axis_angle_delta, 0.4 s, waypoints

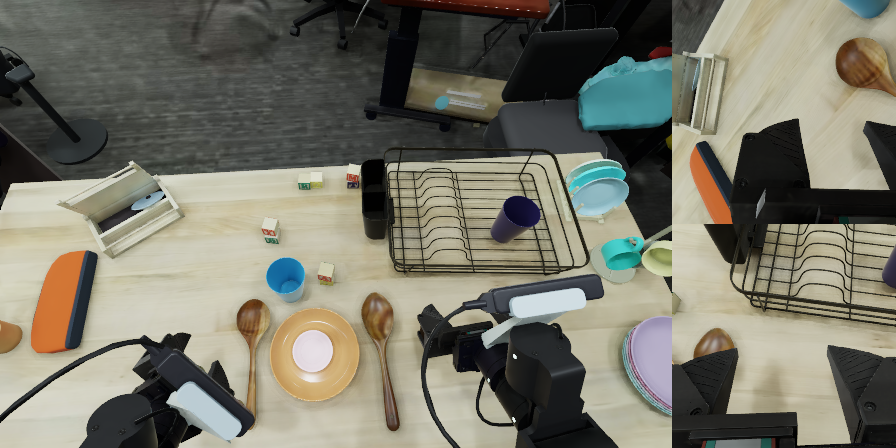R 301 -210 188, 80 9 -59, 11 -99 0, 81. L 252 203 164, 79 -13 -60, -56 -57 -61, 57. Camera 147 -1 777, 47 -3 -88, -6 -100 0

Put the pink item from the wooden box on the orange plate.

right position: 0.0 0.0 0.0; rotation: -0.02 -1.00 -0.02 0.1; gripper: 8.0
left position: 0.2 0.3 1.4; rotation: -0.82 -0.19 0.54 4.2; gripper: 5.8
